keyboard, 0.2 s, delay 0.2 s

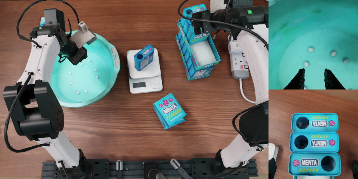R 230 664 459, -18 80 57, 96 0 29, 88. L -213 794 397, 23 94 25, 68 3 -73, 22. Camera 903, -2 95 30, 100 2 0

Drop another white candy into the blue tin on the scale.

L> a2 f12 w2 q2 x1
